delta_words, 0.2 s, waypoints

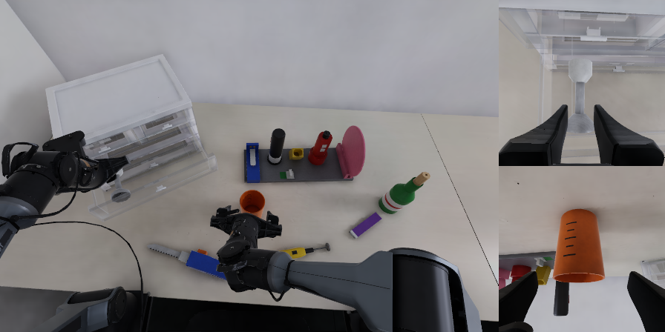R 1 599 227, 8 72 69, -99 -2 14, 95. L -356 527 297, -17 89 43, 88 -6 46, 27. Camera 709, 1 85 53, 100 -1 0

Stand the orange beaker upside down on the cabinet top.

R down 18 away 4 tipaway 1 open 1 L right 0 tipaway 0 open 1
